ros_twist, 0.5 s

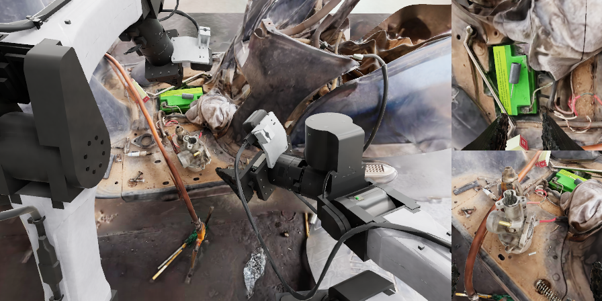R 268 -36 127, 57 67 -48, 74 -67 -5, 94. L 477 79 125, 25 -24 -94, -97 1 -25, 27. Camera 29 23 556, 50 -8 -86, -8 -100 4

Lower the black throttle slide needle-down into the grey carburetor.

right_twist: {linear: {x: 0.040, y: 0.053, z: -0.101}, angular: {x: 0.19, y: -0.16, z: 0.30}}
right_gripper: {position: 0.094}
left_twist: {linear: {x: 0.086, y: -0.026, z: -0.101}, angular: {x: 0.00, y: 0.09, z: -0.04}}
left_gripper: {position: 0.026}
